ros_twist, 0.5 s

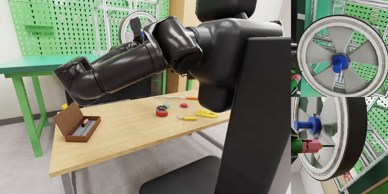R 601 -54 53, 69 58 43, -6 64 -77, 22. L 503 120 104, 94 -35 2, -34 -92 20, 4. Camera -348 493 120, 85 -42 -33, -44 -90 0

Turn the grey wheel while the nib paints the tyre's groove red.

right_twist: {linear: {x: 0.030, y: 0.000, z: -0.001}, angular: {x: 0.00, y: 0.00, z: 0.00}}
right_gripper: {position: 0.009}
left_twist: {linear: {x: 0.232, y: -0.072, z: 0.003}, angular: {x: -0.85, y: 0.29, z: 0.29}}
left_gripper: {position: 0.002}
